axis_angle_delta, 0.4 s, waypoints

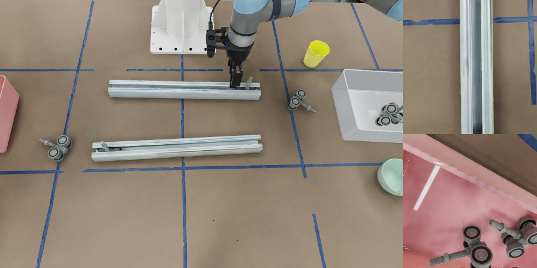R 456 -710 115, -43 -40 -81, 54 -83 12, 55. L 311 163 105, -1 1 -100, -100 4 1, 88. Camera 853 -6 814, -42 7 -91, 5 100 5

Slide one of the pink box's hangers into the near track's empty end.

right position: 0.0 0.0 0.0; rotation: -0.06 -0.23 -0.97 0.1; gripper: 5.6
left position: -0.2 -0.6 -1.2; rotation: 0.08 -0.54 -0.84 0.1
